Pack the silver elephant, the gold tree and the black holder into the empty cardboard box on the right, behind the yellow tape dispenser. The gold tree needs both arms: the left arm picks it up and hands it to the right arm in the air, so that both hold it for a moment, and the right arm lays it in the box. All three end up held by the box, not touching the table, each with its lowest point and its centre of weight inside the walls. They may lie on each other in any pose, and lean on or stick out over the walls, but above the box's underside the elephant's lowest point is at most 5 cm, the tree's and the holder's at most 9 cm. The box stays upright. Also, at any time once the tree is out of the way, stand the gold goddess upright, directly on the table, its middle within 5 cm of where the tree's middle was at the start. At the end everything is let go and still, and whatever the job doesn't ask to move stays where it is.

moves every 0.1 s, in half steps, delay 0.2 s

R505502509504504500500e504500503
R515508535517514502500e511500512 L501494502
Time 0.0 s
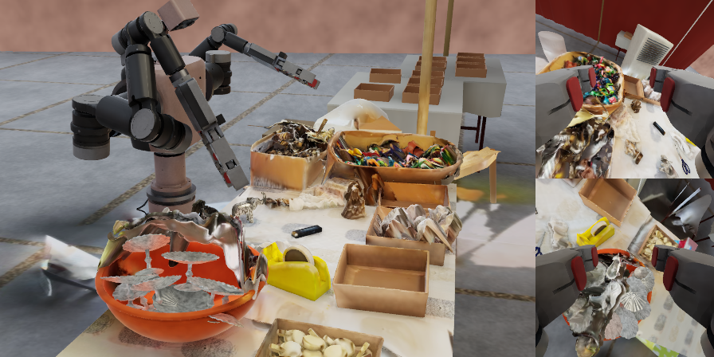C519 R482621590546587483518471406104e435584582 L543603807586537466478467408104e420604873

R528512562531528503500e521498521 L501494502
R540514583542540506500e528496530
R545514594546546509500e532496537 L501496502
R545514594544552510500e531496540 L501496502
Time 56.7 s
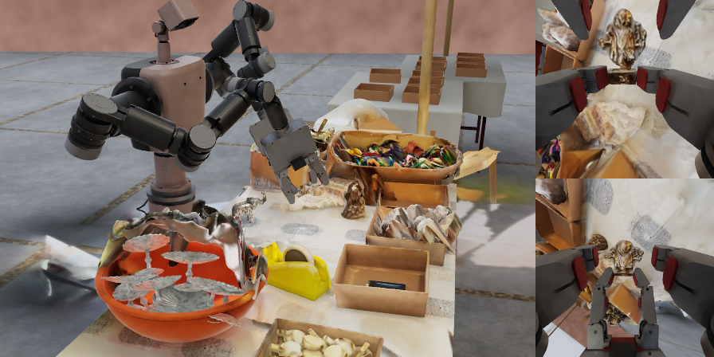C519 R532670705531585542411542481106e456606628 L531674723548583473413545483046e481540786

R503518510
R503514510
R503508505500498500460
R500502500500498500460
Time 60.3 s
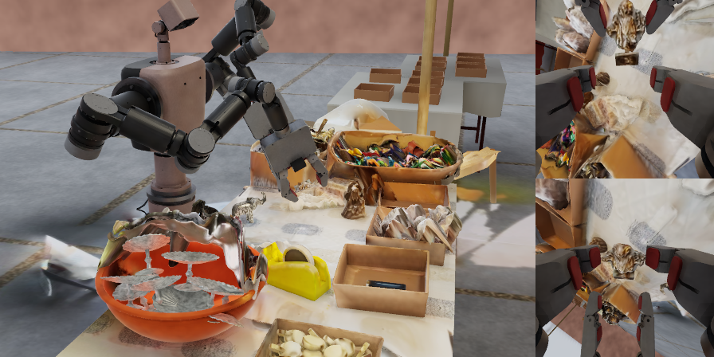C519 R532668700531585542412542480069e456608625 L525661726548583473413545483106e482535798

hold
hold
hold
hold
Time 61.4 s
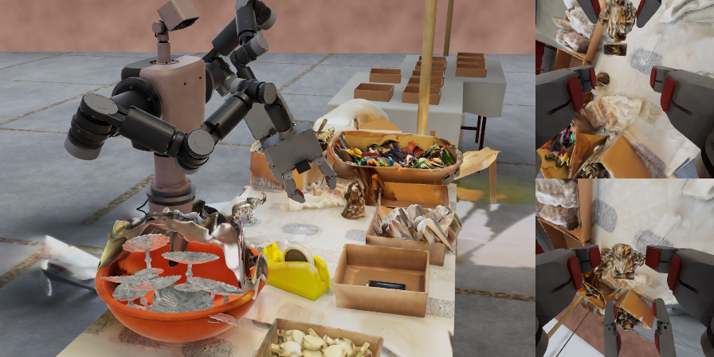C519 R541667693538584539409541501069e456609624 L525661726548583473413545483106e483535798

R570498424514554504490e496512497
R571498414515560503490e496514497
R568500405517562502490e496514497
R563502399519562501490e496514497
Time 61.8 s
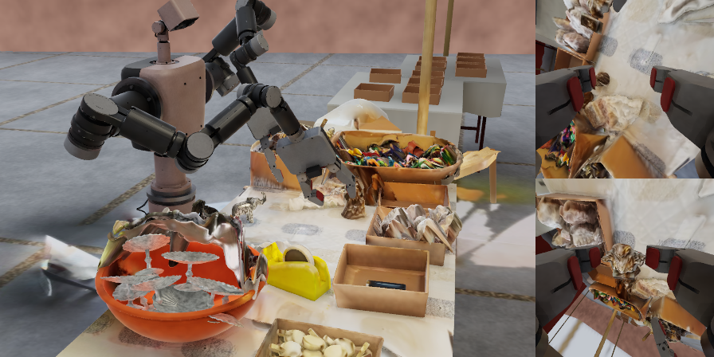C519 R556667676551581528417536543069e455611624 L525661726548583473413545483106e483535798

R557504393522564502490e497514499
R551506387521564500490e496512500
R542508387520562498490e496512500
R534508389520560498490e496510500
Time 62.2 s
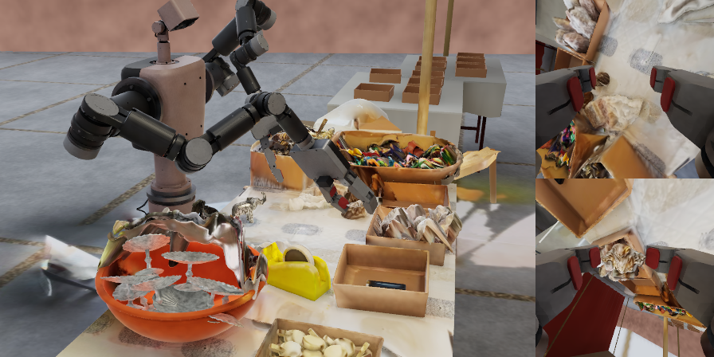C519 R569667653561578513449526582069e454614624 L525661726548583473413545483106e483535798

R526510391519556496490e497508502
R520510397516552496490e496512500
R514510405516548496490e497508502
R507510414513544495490e496510500
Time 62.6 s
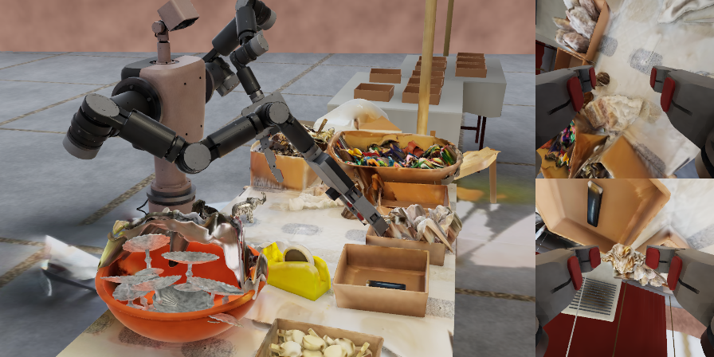C519 R575669629565576497490513599069e454616624 L525661726548583473413545483106e483535798

R505510426510538494490e496510500
R502508437510532494490e496510500
R500506450509524495490e498508501
R499506466505516497490e498504501
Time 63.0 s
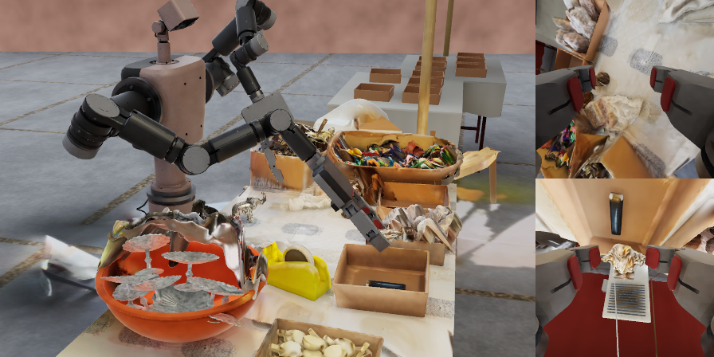C519 R576670613566574484520503598069e453618624 L525661726548583473413545483106e483535798

R498502480503510498490e500502500
R499500494e500500500
hold
hold
